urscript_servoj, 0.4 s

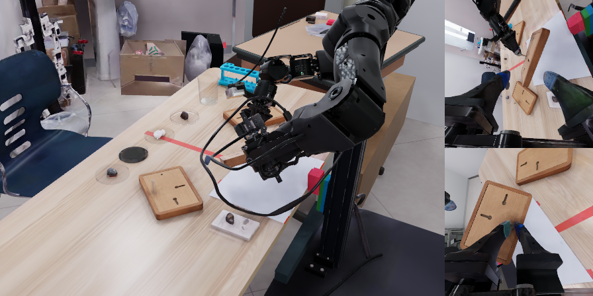R joints 22 16 -37 72 59 28 -60, 253 50 126, -4 77 -63, 69 -44 -58, 7. L joints 63 -71 -17 104 26 1 -45, 164 174 203, 37 -80 -47, -66 14 -74, 63. Camera -191 1009 794, 40 -73 -56, -87 -48 2
servoj([0.3860, 0.2719, -0.6377, 1.2516, 1.0279, 0.4945, -1.0538]) # right
rq_move(237) # right
servoj([1.0950, -1.2462, -0.2931, 1.8203, 0.4557, 0.0225, -0.7887]) # left
rq_move(85) # left

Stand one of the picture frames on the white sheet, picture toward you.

servoj([0.4550, 0.2606, -0.7074, 1.2015, 1.1440, 0.5472, -1.0733]) # right
rq_move(255) # right
servoj([1.1059, -1.1806, -0.3834, 1.8228, 0.5853, -0.0076, -0.8523]) # left
rq_move(87) # left
